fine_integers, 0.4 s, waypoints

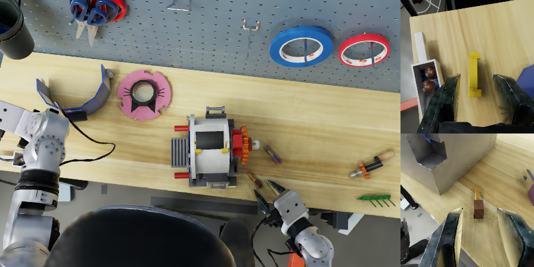R 186 -149 22, 65 62 -44, 69 -73 0, 32. L 239 363 77, 12 62 -77, 98 -18 1, 32. Camera 105 -19 811, 23 3 -97, 14 -99 0
18628,-14897,2217,-22116,-8840,-13773,3240,23926,36344,7734,-20075,-16790,-7229,3202

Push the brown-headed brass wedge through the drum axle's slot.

19090,-14225,1083,-22115,-8871,-13714,3234,23942,36324,7752,-20048,-16742,-7272,3190
